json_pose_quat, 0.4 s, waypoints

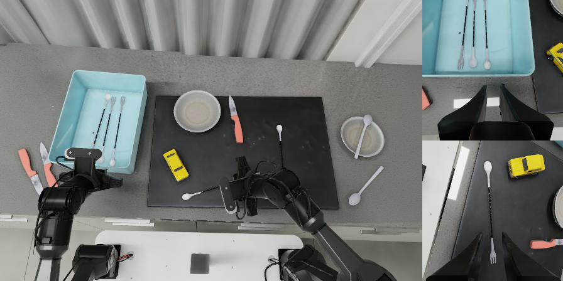R 194 -91 116, 21 35 -91, 92 24 30, 24. L 212 281 128, 51 -2 -86, -5 -100 -1, 15. Camera 0 -1 921, 38 -2 -93, 3 -100 3
{"right": {"position": [0.194, -0.091, 0.116], "rotation": [0.021, -0.582, -0.786, -0.207], "gripper": 0.024}, "left": {"position": [0.212, 0.281, 0.128], "rotation": [0.004, 0.965, -0.026, 0.263], "gripper": 0.015}}

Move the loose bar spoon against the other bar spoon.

{"right": {"position": [0.213, -0.068, 0.052], "rotation": [0.054, -0.579, -0.806, -0.110]}, "left": {"position": [0.298, 0.305, 0.137], "rotation": [-0.003, 0.978, -0.013, 0.207], "gripper": 0.024}}
